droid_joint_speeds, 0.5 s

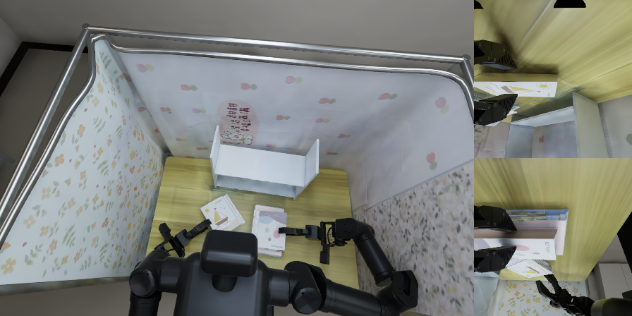R joints 52 -75 -29 -110 70 -64 -20, 216 -241 68, 5 83 -55, 2 55 83, 27. L joints 59 4 23 -142 98 53 15, 218 119 48, 59 -63 -51, 35 -38 86, 46. Camera 33 -16 1280, 41 2 -91, 9 -100 2

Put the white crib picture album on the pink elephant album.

[-0.01, -0.02, 0.04, 0.01, 0.03, 0.03, -0.04, 0.63, -0.19, 0.38, -0.28, 0.16, 0.09, -0.28, 0.11, 0.63]
